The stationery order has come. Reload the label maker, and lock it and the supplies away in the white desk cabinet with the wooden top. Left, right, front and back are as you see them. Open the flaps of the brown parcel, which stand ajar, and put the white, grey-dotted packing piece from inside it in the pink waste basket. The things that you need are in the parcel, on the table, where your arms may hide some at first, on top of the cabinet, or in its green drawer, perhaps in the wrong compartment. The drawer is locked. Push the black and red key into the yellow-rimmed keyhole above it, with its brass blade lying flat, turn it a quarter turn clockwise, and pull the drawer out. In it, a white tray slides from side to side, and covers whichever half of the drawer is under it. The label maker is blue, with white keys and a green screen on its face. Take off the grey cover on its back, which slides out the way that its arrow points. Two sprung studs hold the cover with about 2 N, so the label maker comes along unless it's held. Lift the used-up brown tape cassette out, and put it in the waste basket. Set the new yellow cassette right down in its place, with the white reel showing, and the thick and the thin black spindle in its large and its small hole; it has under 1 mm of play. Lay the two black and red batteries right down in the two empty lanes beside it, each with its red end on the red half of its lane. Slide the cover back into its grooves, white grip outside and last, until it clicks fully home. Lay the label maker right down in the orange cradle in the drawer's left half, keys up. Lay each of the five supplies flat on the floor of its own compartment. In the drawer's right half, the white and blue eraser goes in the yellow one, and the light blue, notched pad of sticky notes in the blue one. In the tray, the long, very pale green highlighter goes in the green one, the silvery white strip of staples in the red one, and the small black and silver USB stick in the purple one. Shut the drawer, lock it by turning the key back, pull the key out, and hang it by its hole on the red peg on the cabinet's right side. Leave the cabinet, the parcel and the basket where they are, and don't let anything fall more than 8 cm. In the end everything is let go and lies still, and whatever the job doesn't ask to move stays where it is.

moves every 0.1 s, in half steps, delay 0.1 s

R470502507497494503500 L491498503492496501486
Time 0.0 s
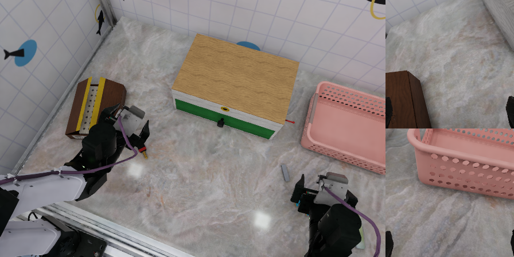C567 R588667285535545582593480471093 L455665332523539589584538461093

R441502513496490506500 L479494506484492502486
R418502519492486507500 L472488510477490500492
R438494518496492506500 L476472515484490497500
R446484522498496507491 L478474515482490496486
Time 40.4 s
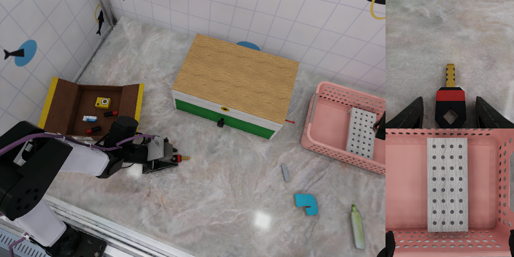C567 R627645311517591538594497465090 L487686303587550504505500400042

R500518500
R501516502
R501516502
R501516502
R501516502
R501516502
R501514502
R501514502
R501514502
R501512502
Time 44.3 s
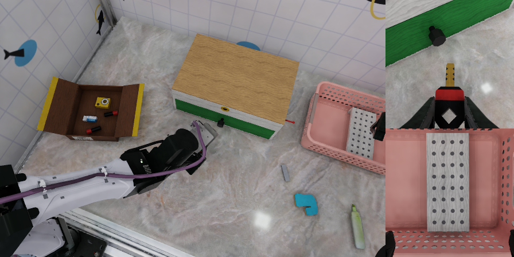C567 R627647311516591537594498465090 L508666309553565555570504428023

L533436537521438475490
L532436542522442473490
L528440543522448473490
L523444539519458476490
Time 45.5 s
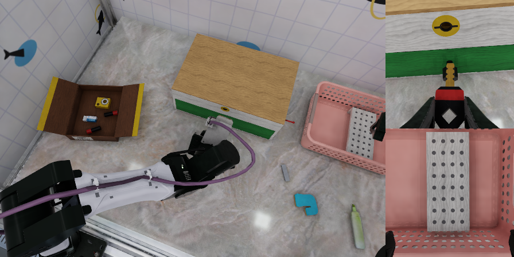C567 R627647311516592537594498465090 L518663317530555578592504462023

L508456523510494488490
L510454522510494488490
L510454522510494488490
L510456522510494488490
L507462519509496488490
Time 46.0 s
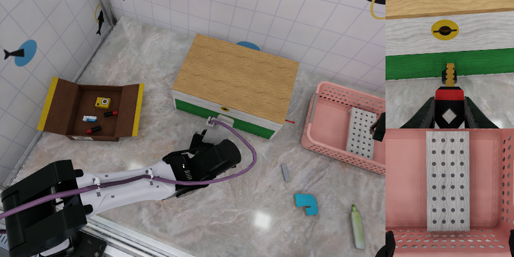C567 R627647311516592537594498465090 L518662318530553579593503463023

L505470515505496492490
L505476509504498492490
L506480504504500494490
L504488501
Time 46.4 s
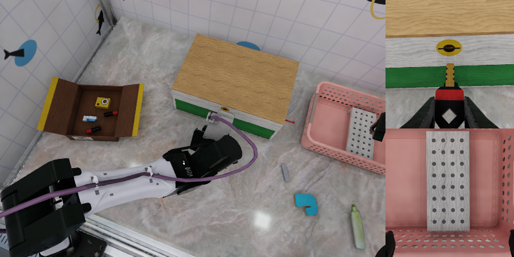C567 R627647311516592537594498465090 L519659320530551581593502464023

L501494497
L499496498
L499498496
L499498496
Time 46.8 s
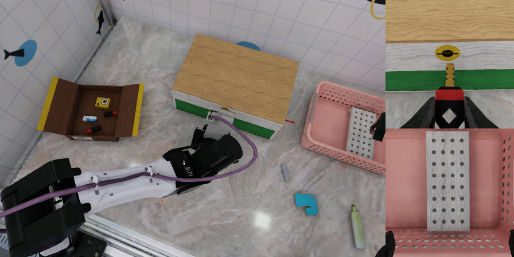C567 R627647311516592537594498465090 L519658320531550581594500465023

L499498496
L497498497
hold
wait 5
L499506498
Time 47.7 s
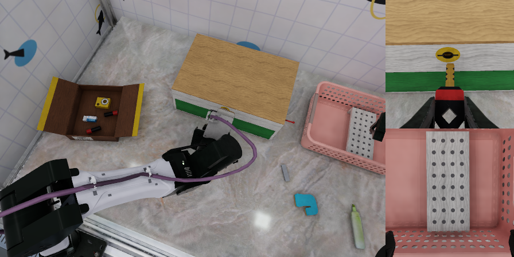C567 R627647311516592537594498465090 L519658320531549581594500465023

L499506498
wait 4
L502504506
L503506509498498501490
L504508511
L504510518
L506512521
L505512519
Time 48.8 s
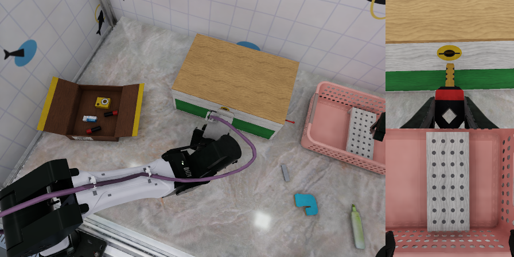C567 R627647311516592537594498465090 L518658320530550581594501465023

L508512516
L512512510
L512512510
L512512510
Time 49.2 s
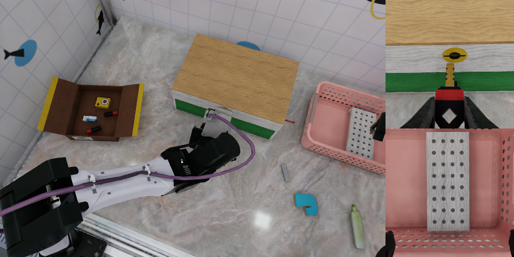C567 R627647311516592537594498465090 L518658321530550582594501466023

L512512509
L506510506
L505506502
hold
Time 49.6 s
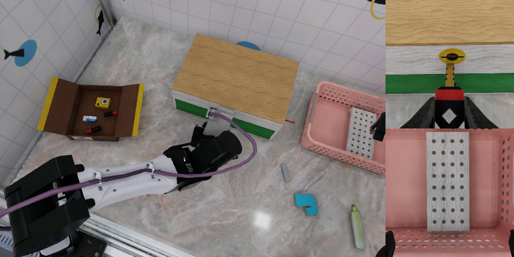C567 R627647311516592537594498465090 L519660322529550581594501465023

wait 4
L498502501
L498502501500498500490
hold
hold
hold
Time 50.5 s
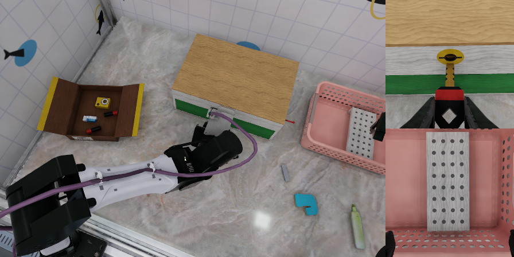C567 R627647311516592537594498465090 L519660322530550581594501465023

hold
hold
L497498503
L495498504
L495498504
L497498503
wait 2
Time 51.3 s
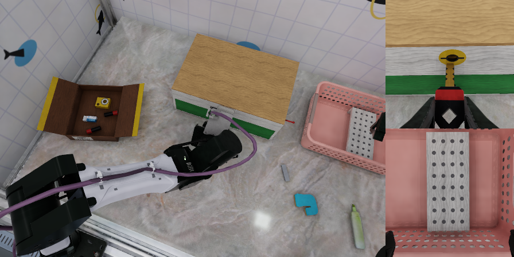C567 R627647311516592537594498465090 L519660323529550581594501466023

hold
L501496502
L501494502
L503492503501498497490
L503492503
L503492503
L501494502
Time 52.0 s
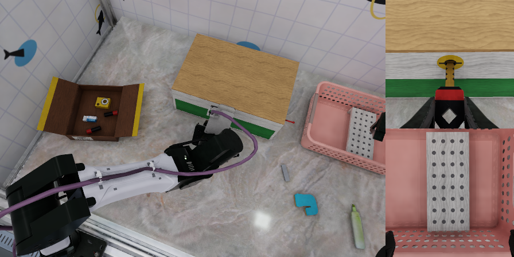C567 R627647311516592537594498465090 L520658323530549582594499466023

L501498502500498500490
L503496501
L501498502
L501498504
